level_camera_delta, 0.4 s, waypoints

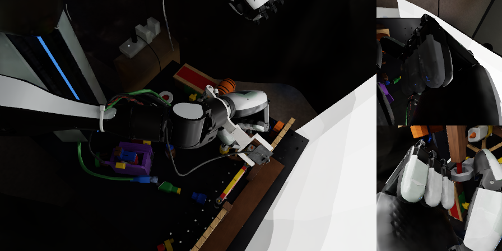R 131 554 265, 2 100 1, -67 2 -74, 14, tips 38 91 68, 39 52 72, 24 75 5, 40 72 -8, 55 71 -20. L 136 428 547, -18 98 10, 73 20 -65, 0, tips 19 -84 76, 18 -57 77, 14 -73 18, 31 -74 7, 48 -74 -3. Camera 665, 0 88 48, 100 0 0

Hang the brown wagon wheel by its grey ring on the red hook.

R500503501500500500486t500500500i500499500 L500500500t500500500i500500500m500500500
